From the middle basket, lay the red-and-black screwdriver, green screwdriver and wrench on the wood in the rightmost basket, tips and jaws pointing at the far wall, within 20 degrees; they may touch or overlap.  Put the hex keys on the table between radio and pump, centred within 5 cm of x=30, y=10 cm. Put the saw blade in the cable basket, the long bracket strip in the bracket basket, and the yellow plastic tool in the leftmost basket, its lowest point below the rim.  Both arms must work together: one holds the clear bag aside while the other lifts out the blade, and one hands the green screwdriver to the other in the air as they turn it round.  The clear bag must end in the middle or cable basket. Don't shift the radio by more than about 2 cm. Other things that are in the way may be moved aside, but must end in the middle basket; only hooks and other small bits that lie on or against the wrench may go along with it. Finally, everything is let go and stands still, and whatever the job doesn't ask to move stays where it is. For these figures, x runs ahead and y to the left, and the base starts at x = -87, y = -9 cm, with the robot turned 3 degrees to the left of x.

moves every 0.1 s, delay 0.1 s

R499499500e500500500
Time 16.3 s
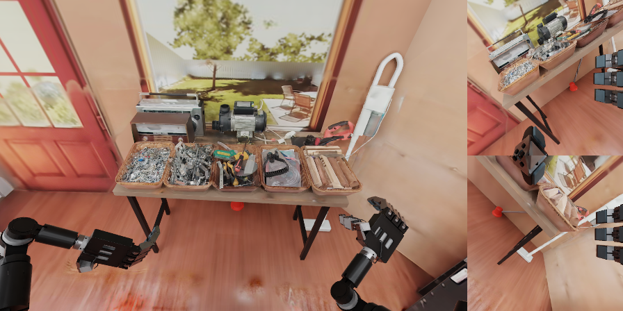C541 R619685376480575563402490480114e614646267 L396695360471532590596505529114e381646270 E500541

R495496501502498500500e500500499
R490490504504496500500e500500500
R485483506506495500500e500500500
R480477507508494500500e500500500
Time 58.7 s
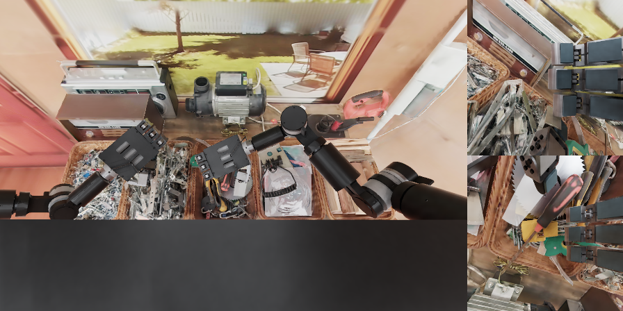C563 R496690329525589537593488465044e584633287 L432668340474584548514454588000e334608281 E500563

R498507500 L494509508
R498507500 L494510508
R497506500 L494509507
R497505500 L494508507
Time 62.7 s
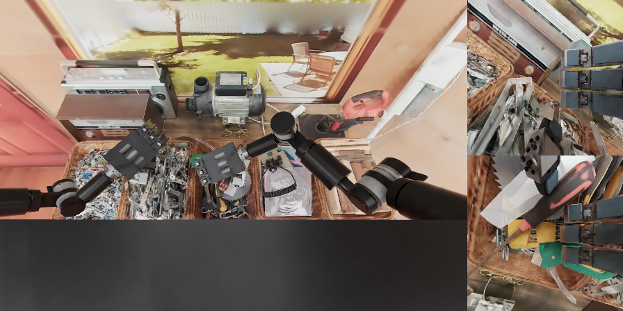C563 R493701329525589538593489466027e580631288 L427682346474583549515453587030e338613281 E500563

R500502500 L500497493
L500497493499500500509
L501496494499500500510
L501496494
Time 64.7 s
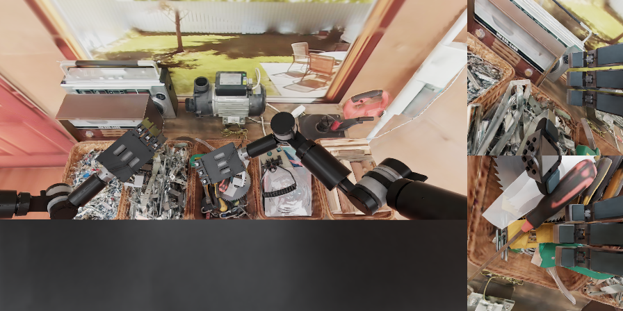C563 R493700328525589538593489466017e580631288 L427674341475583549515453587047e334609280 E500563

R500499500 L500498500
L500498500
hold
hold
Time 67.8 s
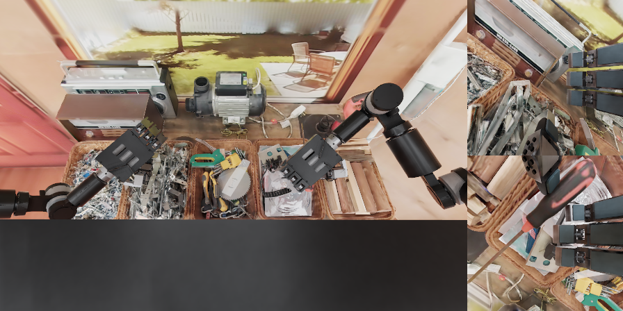C563 R569682322520588543597477501017e633628291 L427673341474584549515454587047e333608281 E500563

R599495484495495503500e563468486
R590486483496498505500e557466483
R577480484497500505500e548467482
R560479486499501505500e537471483
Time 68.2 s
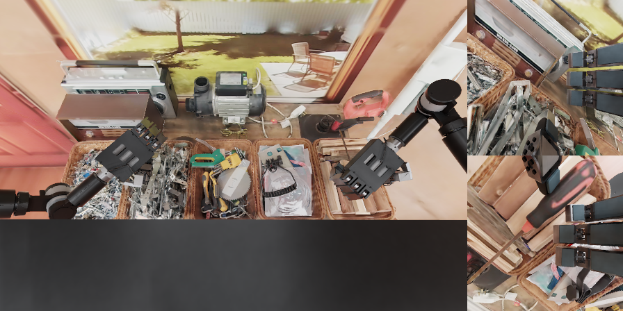C563 R608680315512591539598483509017e657616285 L427673341474584549515454587047e333608281 E500563

R543482490500501505500e526477486
R525488493e515486492
R510495497e506495496
hold
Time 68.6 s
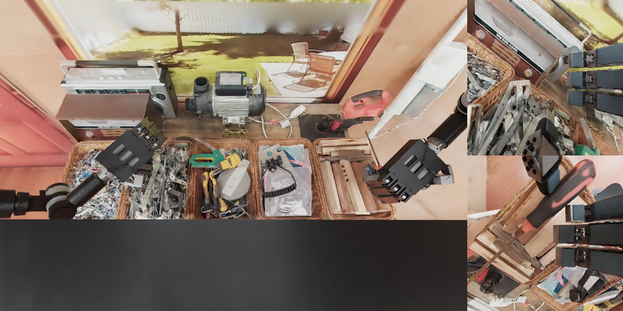C563 R625673311508592537599488508017e668607281 L427673341474584549515454587047e333608281 E500563

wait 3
R500501500
R500502499
R500503500
R500503500
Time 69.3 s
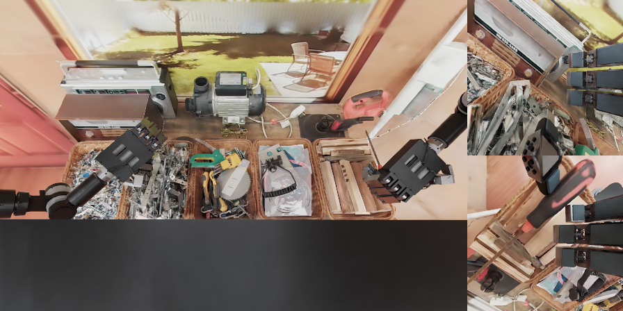C563 R624673311507592538599489509017e668607280 L427673341474584549515454587047e333608281 E500563

R500503500
R500502500
R500502500
R500503500
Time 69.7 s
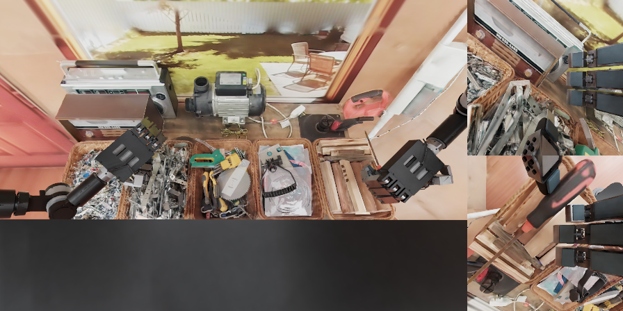C563 R624674311507592538599489509017e667608281 L427673341474584549515454587047e333608281 E500563

R500503500
R500502500
R500502499
R500503499
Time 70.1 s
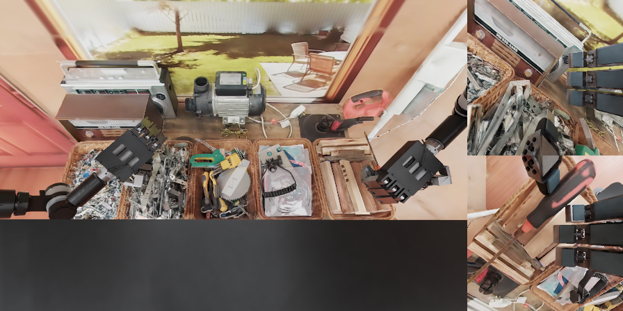C563 R624675311507592538599489509017e667608281 L427673341474584549515454587047e333608281 E500563

R500503500
R500502500
R500502500
R500503500
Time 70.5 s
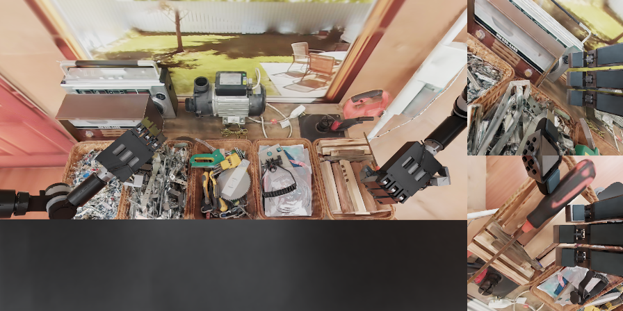C563 R624676311507592538599489509017e667608281 L427673341474584549515454587047e333608281 E500563

R500503500
R500503500
R500502500
R499502500
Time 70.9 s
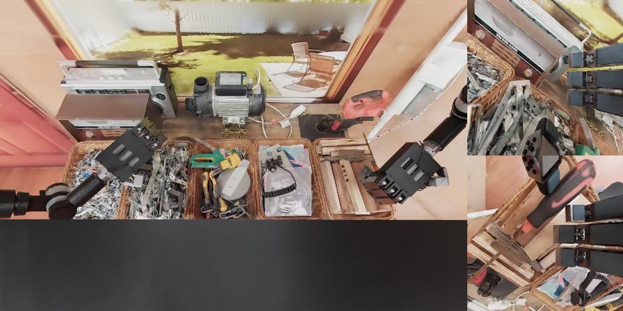C563 R624677311507592538599489509017e666609281 L427673341474584549515454587047e333608281 E500563

R500503500
R500503500
R500502500
R500502500
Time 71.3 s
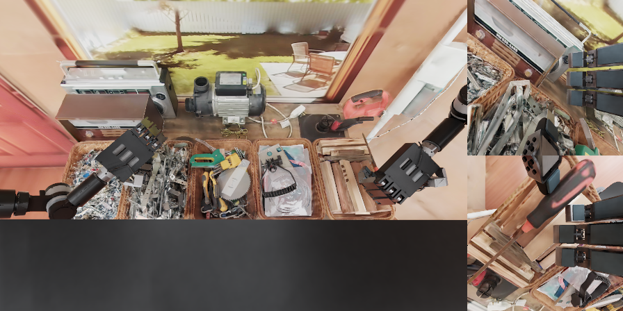C563 R624678311507592538599489509017e666609281 L427673341474584549515454587047e333608281 E500563

R500503500
R500503500
R500503500
R500502500
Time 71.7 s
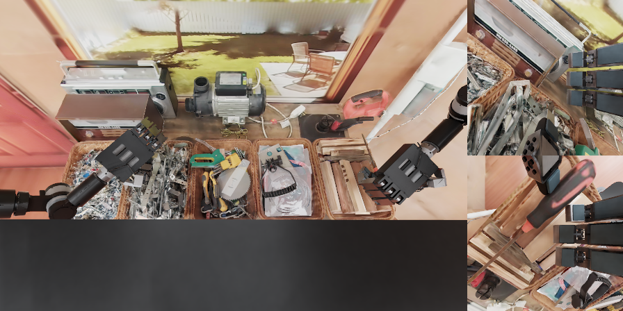C563 R624680311507592538599489509017e666610281 L427673341474584549515454587047e333608281 E500563

R499502500
R500503500
R500503500
R500502500
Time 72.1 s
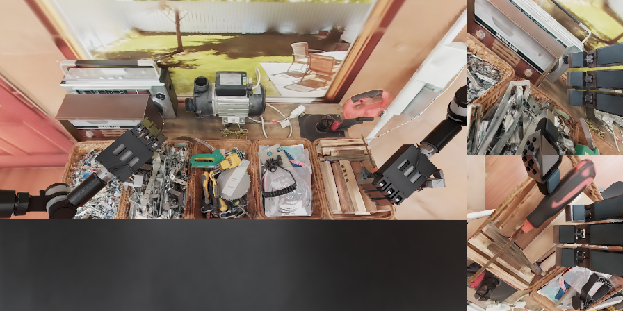C563 R624681311507592538599489509017e665610281 L427673341474584549515454587047e333608281 E500563

R500502500
R500503500
R500503500
R500502499
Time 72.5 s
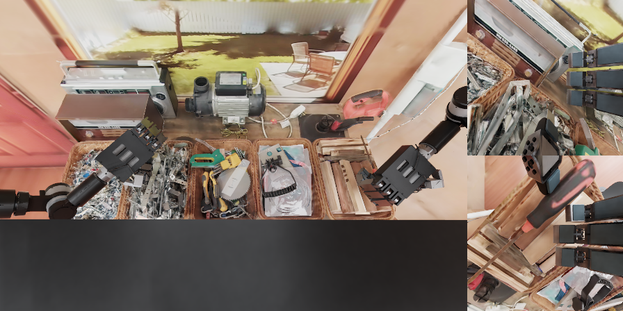C563 R624682311507592538599489509017e665610282 L427673341474584549515454587047e333608281 E500563

R500502499
R500503500
R500503500
R500502500
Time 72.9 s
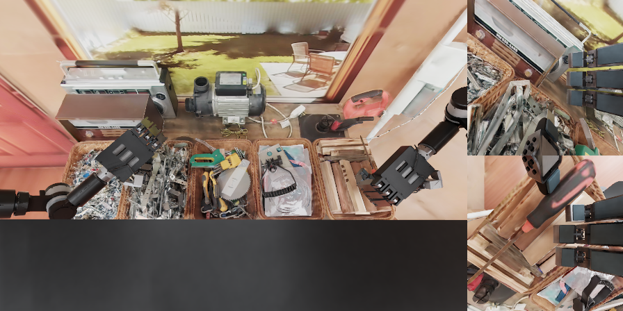C563 R624683311507592538599489509017e665611282 L427673341474584549515454587047e333608281 E500563

R500502500
R500502500
R500502500
R500503500
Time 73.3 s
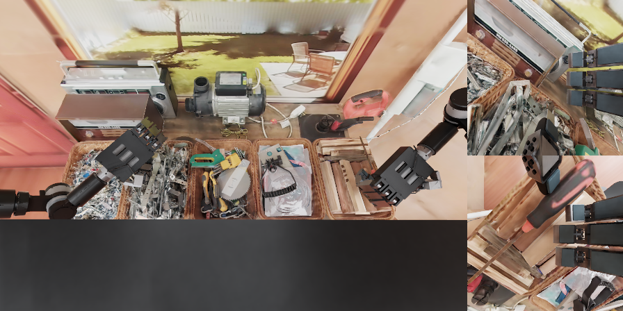C563 R624683311507592538599489509017e664611282 L427673341474584549515454587047e333608281 E500563

R500503500
R500502500
R499502500
R500503500
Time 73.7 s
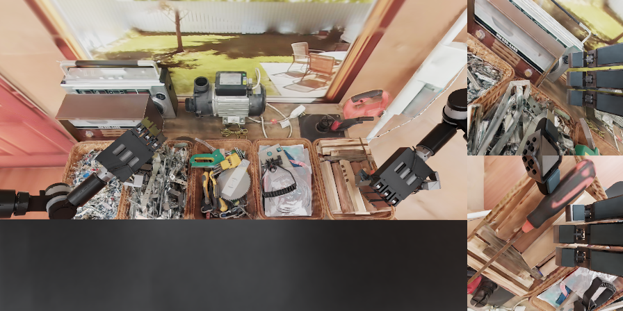C563 R624684311507592538599489509017e664611282 L427673341474584549515454587047e333608281 E500563

R500503500
R500502500
R500502500
R500503500
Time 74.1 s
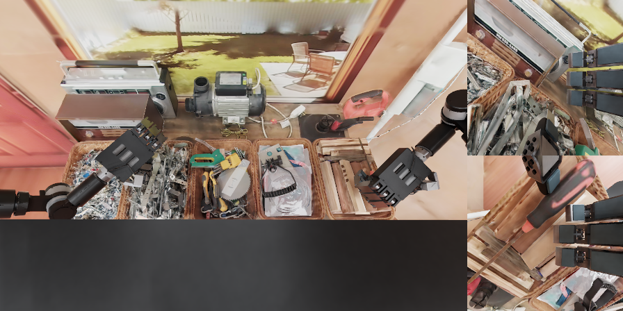C563 R624685311507592538599489509017e664612282 L427673341474584549515454587047e333608281 E500563

R500503500
R500502500
R500502500
R499503500
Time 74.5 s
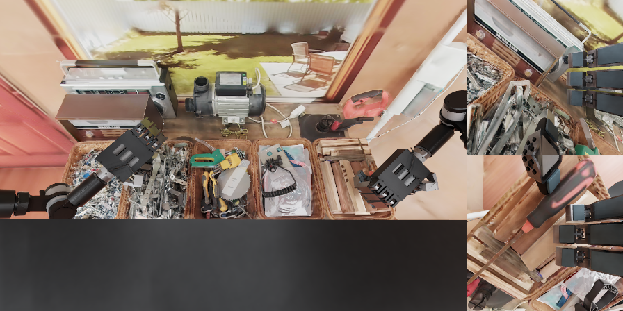C563 R624687311507592538599489509017e663612282 L427673341474584549515454587047e333608281 E500563

R499503500
R500502500
R500502500
R500503500
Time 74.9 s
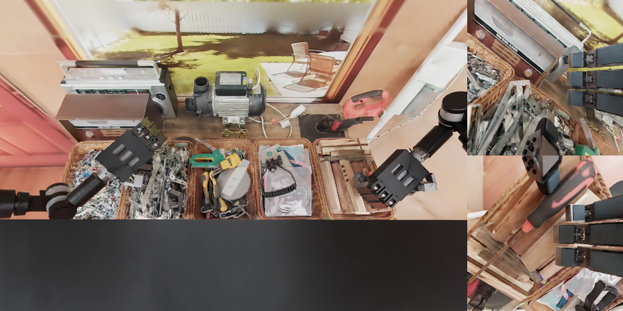C563 R624688311507592538599489509017e663613283 L427673341474584549515454587047e333608281 E500563

R500503500
R500502500
R500502500
R500502500
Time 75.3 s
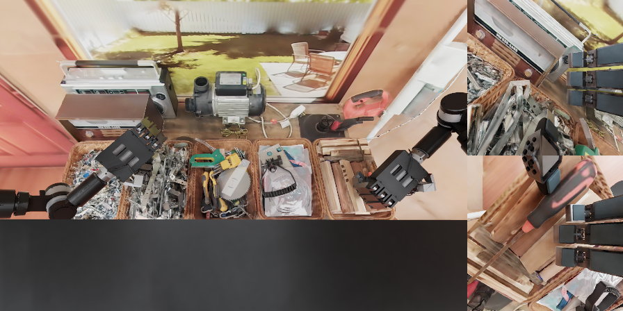C563 R624689311507592538599489509017e662613283 L427673341474584549515454587047e333608281 E500563

R500502500
R500502500
R500503500
R500503500
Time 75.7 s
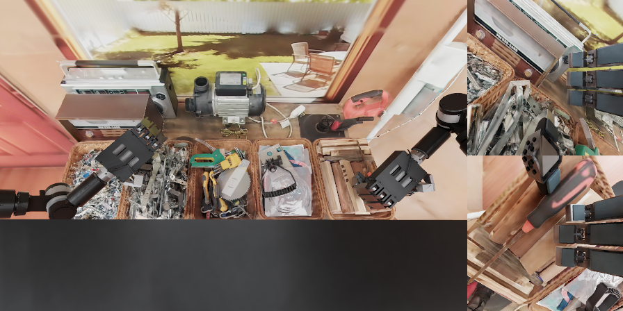C563 R624689311507592538599489509017e662613283 L427673341474584549515454587047e333608281 E500563

hold
R500501500
R500502500
R500503500
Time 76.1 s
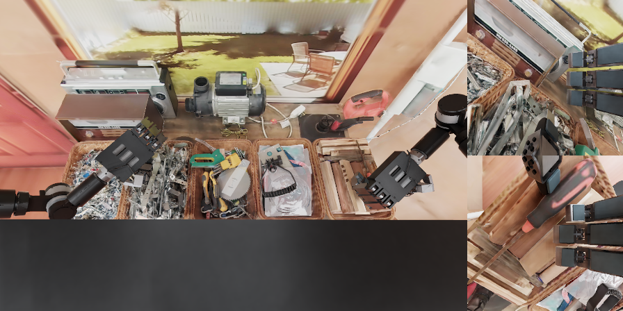C563 R624690311507592538599489509017e662614283 L427673341474584549515454587047e333608281 E500563

R500500500
R500500500
R500500500
R500499500
R501498500
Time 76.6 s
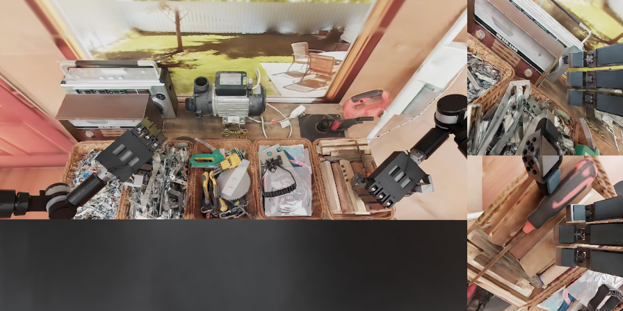C563 R624690311507592537599489508017e661614283 L427673341474584549515454587047e333608281 E500563

hold
hold
hold
hold
R498501500500500500505
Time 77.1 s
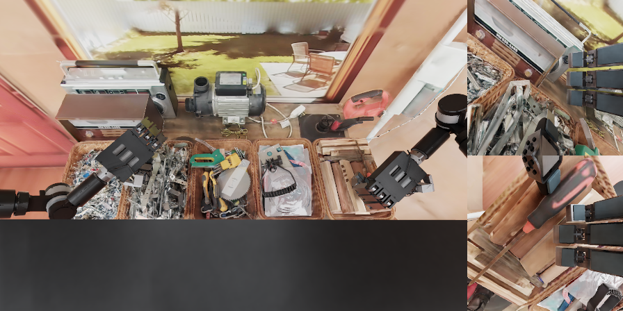C563 R624690311507592538599489508017e662613283 L427673341474584549515454587047e333608281 E500563

R496502500500500500505
R496502500500500500512
R497502500500500500513
R498499500500500500514
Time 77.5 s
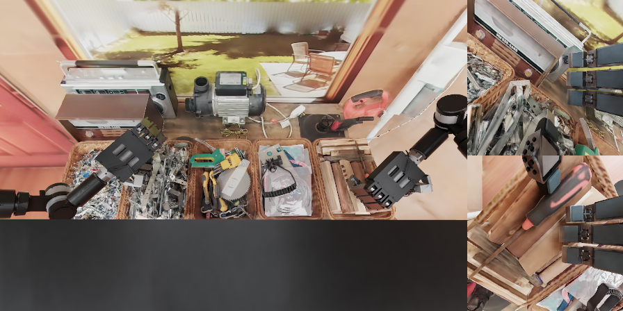C563 R623691311507592538599489508032e662614283 L427673341474584549515454587047e333608281 E500563

R499497500500500500511
R500486500500500500505
R500475500
R498466500500500500509
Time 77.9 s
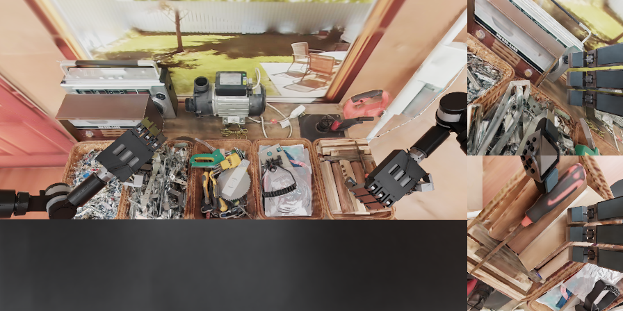C563 R622686311507592538599489508047e663612282 L427673341474584549515454587047e333608281 E500563

R495461500500500500508
R491460501501500500507
R489459501501500500505
R494476501
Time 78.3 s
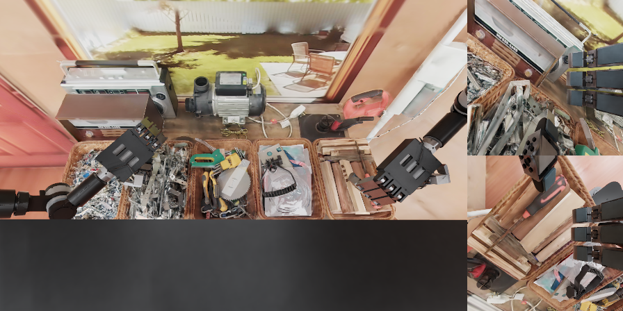C563 R620670311508592537599488509060e668607280 L427673341474584549515454587047e333608281 E500563

R499494500
hold
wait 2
L502500500e502503499
L508501503501498500500e507510497
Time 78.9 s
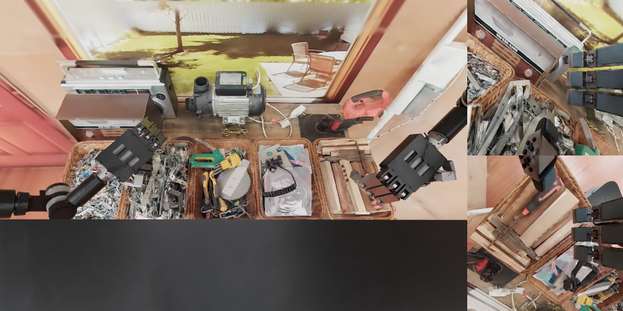C563 R619666311508592538599488508060e669606280 L427674341474584549515454587047e334609280 E500563

L517503506502495499500e516521494
L527504507501493498500e524530490
L533505508501492498500e531534487
L538505509500490498500e539537484
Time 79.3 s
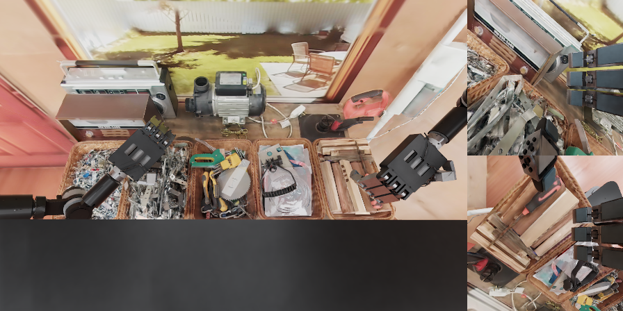C563 R619666311508592538599488508060e669606280 L435674343471582549508451587047e342617277 E500563

L543504508499489498500e548538480
L545503506497488498500e555536477
L546502504495488498500e560531475
L549501501493488498500e566526473
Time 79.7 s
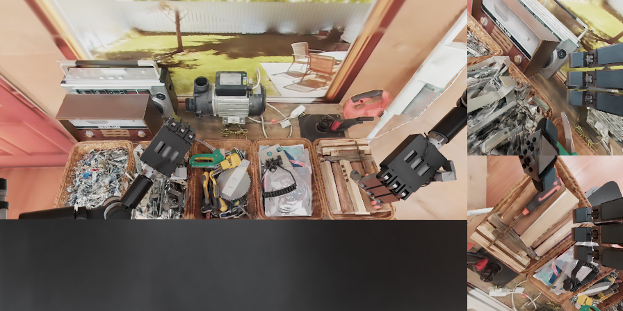C563 R619666311508592538599488508060e669606280 L453676347465584542492453588047e362632269 E500563

L548501499492488499500e569519473
L546500495490490498500e567511473
L546498492489492498500e566505473
L543497491489493499500e562498476
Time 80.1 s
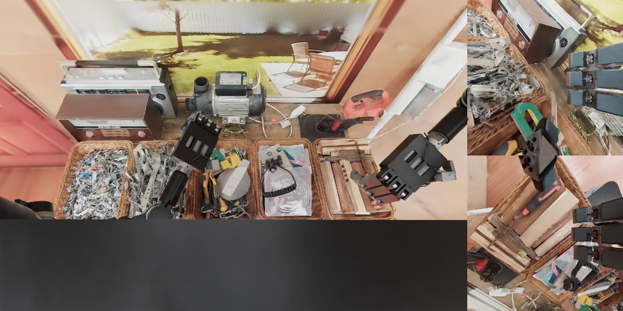C563 R619666311508592538599488508060e669606280 L472676347460588525477464590047e390640258 E500563

L538496490489495499500e555494480
L535496490490496498500e548491483
L528496491492497498500e538490487
L521496492494499499500e527491490
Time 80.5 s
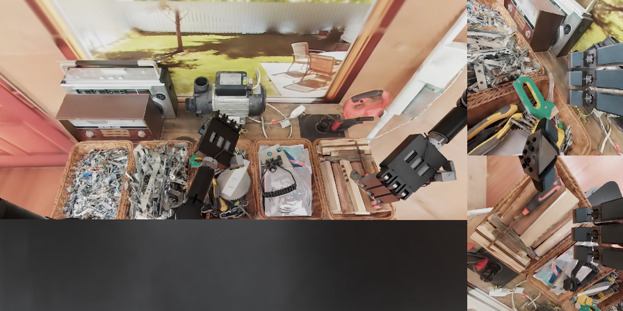C563 R619666311508592538599488508060e669606280 L487674343459591509470477593047e411638249 E500563

L512498495496500500500e516495494
L504500498e506498498
hold
hold
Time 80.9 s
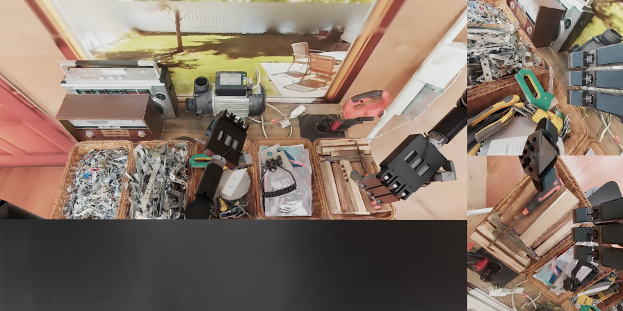C563 R619666311508592538599488508060e669606280 L492673341459591505470482594047e418635247 E500563

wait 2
L501506502498498500507
L503511504497497501507
L503512504497498502500
L503512504497498502500
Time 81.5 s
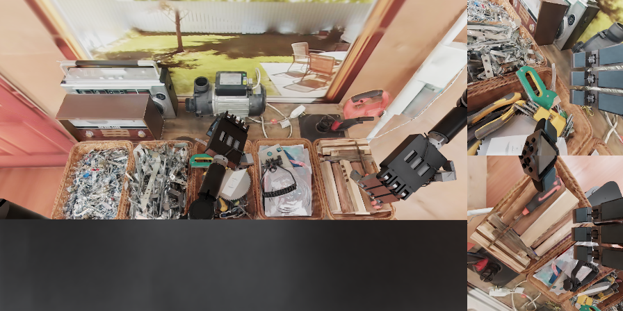C563 R619666311508592538599488508060e669606280 L493677342458591501468485594053e421634248 E500563

L503513505497497502500
L504512505497497502500
L503512504497497502500e508497515
L503509503498498501500e505498514
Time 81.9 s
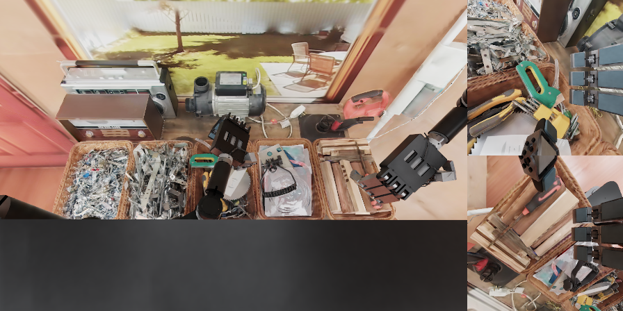C563 R619666311508592538599488508060e669606280 L494683343455589495465488593053e426633251 E500563

L502509504498498501506
L503511504497498502506
L503512504497498502500
L503512504497497501500
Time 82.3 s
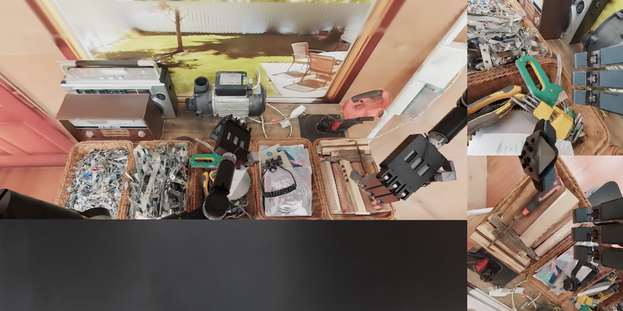C563 R619666311508592538599488508060e669606280 L495688345453588490462491592059e430631256 E500563

L503510504498497501500
L502508504498498501500e507495516
L502508503498499502500e505495515
L502508503498498501500
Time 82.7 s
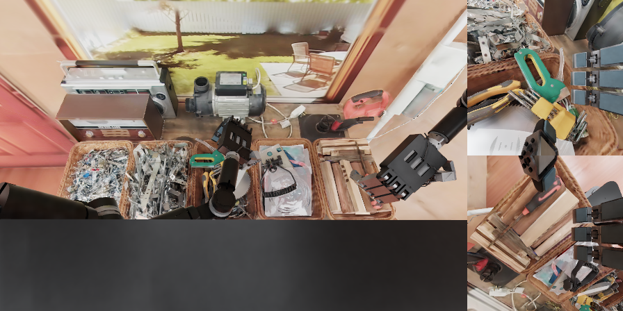C563 R619666311508592538599488508060e669606280 L496692346452587485459493591059e434628261 E500563

L501505502
L501504502
L501506501
L500506501
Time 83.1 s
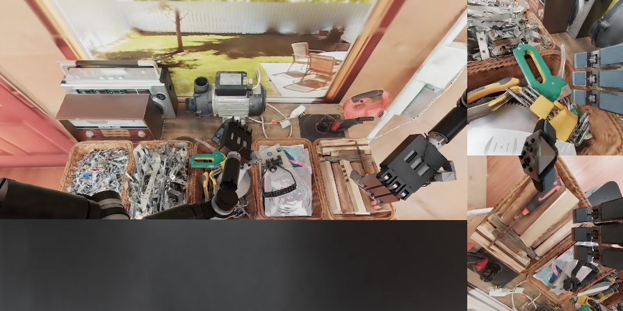C563 R619666311508592538599488508060e669606280 L496695347452586483458495591059e436627264 E500563

L500505501
L500504501
L500504501
L501503501e500498508
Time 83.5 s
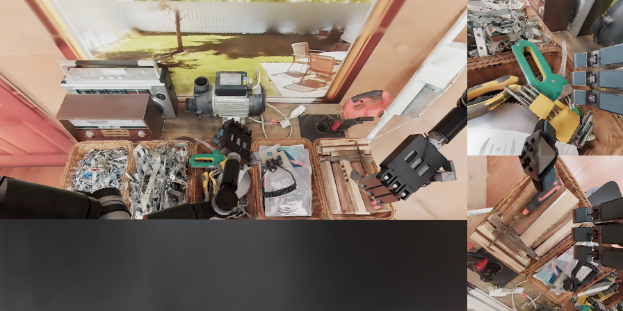C563 R619666311508592538599488508060e669606280 L496698347452586482458495590059e436626266 E500563

L501502501e500498508
L500502501
L499503500
L500503500
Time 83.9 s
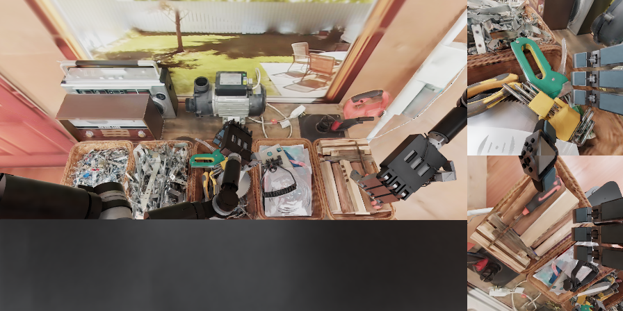C563 R619666311508592538599488508060e669606280 L497699347452586483458495590059e437625268 E500563

L500502501
L500502501
L500502500
L500502500
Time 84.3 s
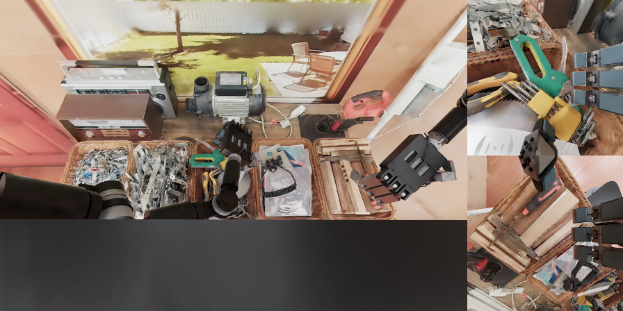C563 R619666311508592538599488508060e669606280 L497700347453586483458495590059e437625269 E500563

L500502500
L500502500
L500503500
L499503500
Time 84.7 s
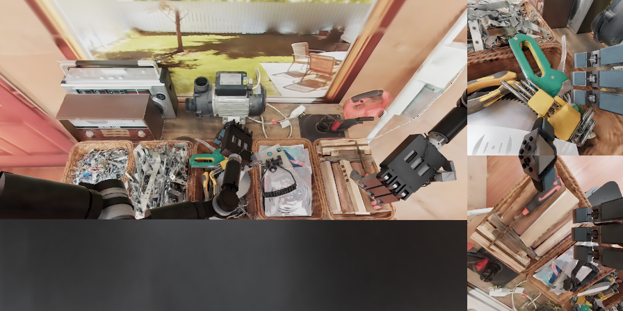C563 R619666311508592538599488508060e669606280 L498700347453587483458494590059e437625269 E500563

L499503500
L500503500
hold
hold
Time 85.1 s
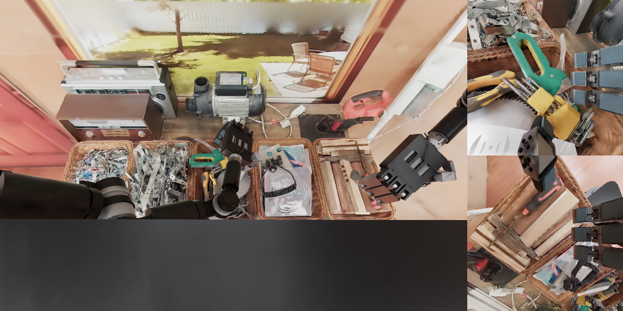C563 R619666311508592538599488508060e669606280 L498700348453587484458494590059e438624270 E500563

hold
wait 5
L499499499
L499497499
L499500499496500499489
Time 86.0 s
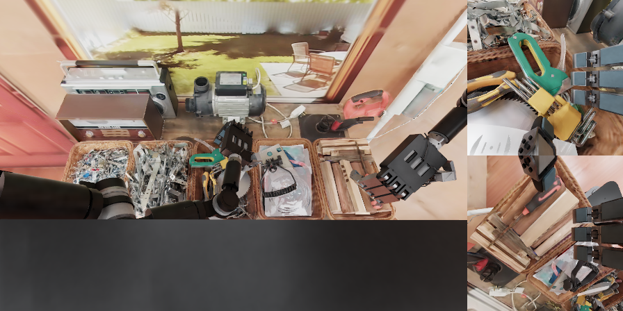C563 R619666311508592538599488508060e669606280 L497700348452586484458494590059e438624270 E500563

L499502500494500498489
L499503500493500497500
L500503499493500497500
L500503499495500497500
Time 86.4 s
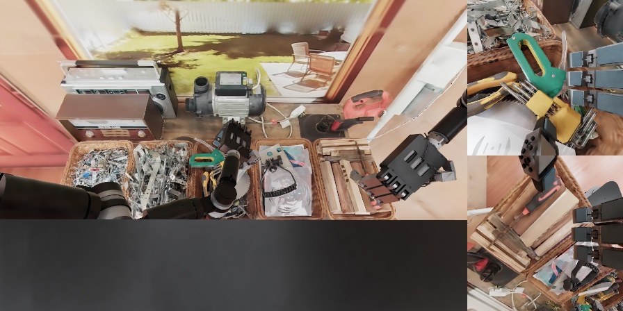C563 R619666311508592538599488508060e669606280 L497700348454586477458503591047e436626268 E500563

L500502499498500498492
L500502497499500499492
L500502497
L500502498e498500506
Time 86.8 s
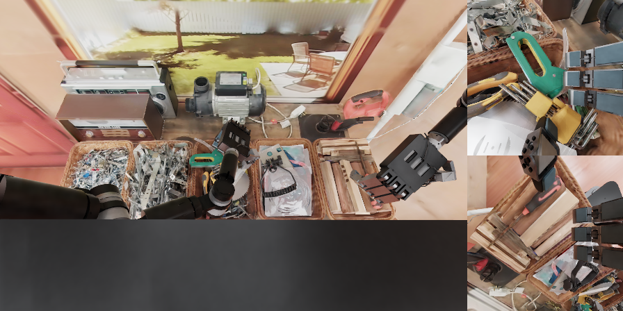C563 R619666311508592538599488508060e669606280 L497701348456586474458506591040e435627268 E500563

L500502497500499500491e498500506
L500502497500499500491
L500502497
L500502498499500500495
